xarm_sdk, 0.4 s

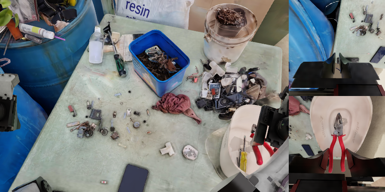R 202 -402 197, 26 1 -96, -22 -97 -8, 60. L 190 327 181, 42 0 -91, 0 -100 0, 13. Camera -25 -88 815, 49 5 -87, 11 -99 0
right.set_servo_cartesian([201.9, -401.8, 196.9, -175.5, -14.7, -14.1])
right.set_gripper_position(583)
left.set_servo_cartesian([189.7, 327.2, 180.7, 179.8, -24.6, 0.3])
left.set_gripper_position(127)

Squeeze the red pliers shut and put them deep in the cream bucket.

right.set_servo_cartesian([211.2, -406.7, 123.8, -176.0, -11.7, -14.7])
right.set_gripper_position(187)
left.set_servo_cartesian([189.8, 327.3, 180.6, 179.8, -24.6, 0.3])
left.set_gripper_position(126)
